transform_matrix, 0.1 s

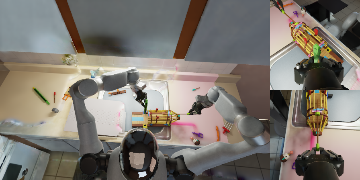R 390 -372 141, -2 26 -96, 100 6 0, 13. L 422 -45 154, -31 -39 -87, -77 64 -1, 19. Camera -95 11 1228, 52 3 -85, 6 -100 1
right matrix: -0.055 0.998 -0.017 0.390 0.963 0.058 0.264 -0.372 0.265 -0.001 -0.964 0.141; gripper: 0.013
left matrix: -0.557 -0.769 -0.314 0.422 -0.663 0.639 -0.389 -0.045 0.500 -0.009 -0.866 0.154; gripper: 0.019

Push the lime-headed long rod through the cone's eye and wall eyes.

right matrix: -0.057 0.998 -0.015 0.391 0.962 0.059 0.266 -0.364 0.267 0.001 -0.964 0.142; gripper: 0.000
left matrix: -0.557 -0.769 -0.314 0.422 -0.663 0.639 -0.389 -0.046 0.500 -0.009 -0.866 0.155; gripper: 0.000
